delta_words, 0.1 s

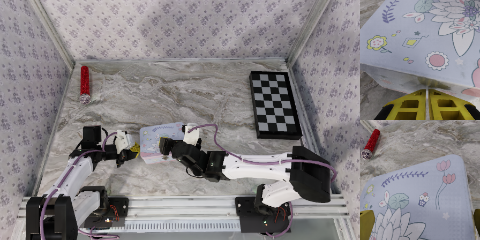R -20 805 388, -41 49 77, 88 43 20, 93. L -167 852 370, 85 44 29, 35 -5 -94, 0. Camera 952, -1 86 51, 100 1 0

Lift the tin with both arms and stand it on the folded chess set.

R right 10 up 27 near 2 tipnear 1 ccw 6 tipleft 5 close 1 L right 39 up 46 away 21 tipaway 6 cw 1 tipright 6 open 1
